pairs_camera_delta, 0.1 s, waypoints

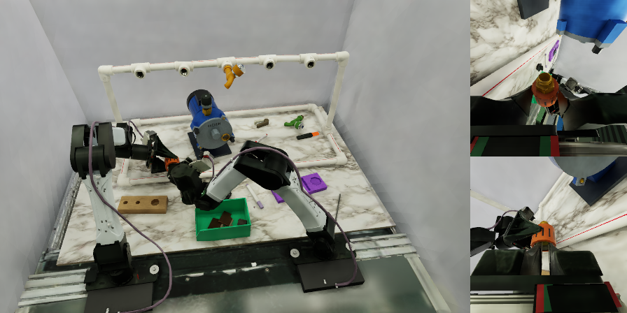R -216 38 1071, -28 -59 76, 60 51 62, 9. L -234 18 1094, 91 11 41, 33 -79 -52, 52. Camera 886, 0 -72 -70

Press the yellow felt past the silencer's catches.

R: position x=+10 y=+27 z=-30 rotation rx=+0.0 ry=+1.1 rz=+0.1 grip=+1 | L: position x=+2 y=+1 z=-2 rotation rx=-0.7 ry=+0.9 rz=+0.4 grip=-41
